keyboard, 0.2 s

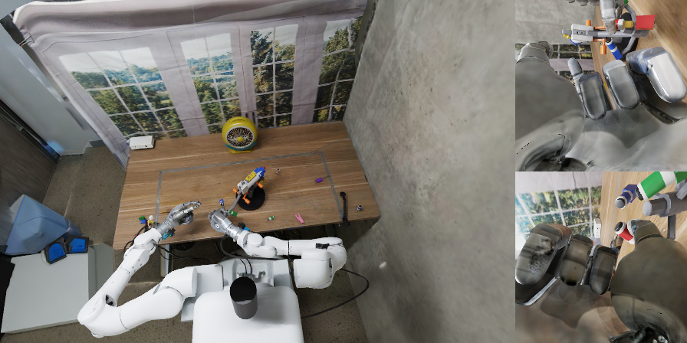R -216 1271 579, -8 48 87, 87 46 -18, 13, tips -33 -154 235, -33 -176 236, -11 -149 138, 8 -150 135, 27 -154 126. L -303 1184 577, 97 -22 15, 6 74 67, 25, tips -53 149 232, -51 182 232, -27 152 133, -6 155 129, 17 164 122. Camera 1406, -1 84 55, 100 1 0

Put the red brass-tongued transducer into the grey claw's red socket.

R> f2 x13 L> z3
